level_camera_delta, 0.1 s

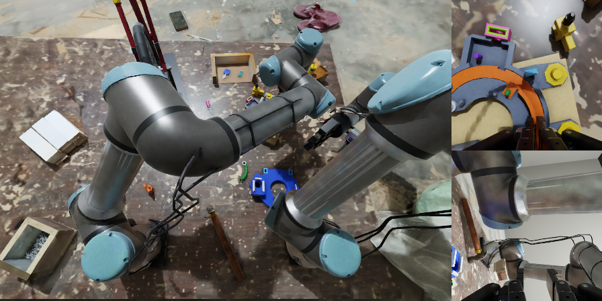R 295 565 241, -82 -12 -56, 0 -98 21, 31. L 246 684 476, 0 100 -1, 63 1 78, 6. Camera 780, 2 93 36, 100 -2 0

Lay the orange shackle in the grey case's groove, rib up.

R500500500500500500501 L500500500500500500514
